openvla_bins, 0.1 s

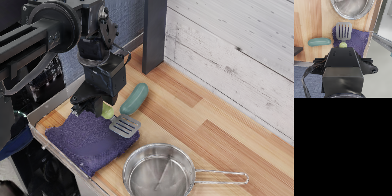R -63 6 564, 1 62 78, -59 64 -50, 19. Camera 528, 0 -61 -79

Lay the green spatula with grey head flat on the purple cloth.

123 133 133 128 127 126 0
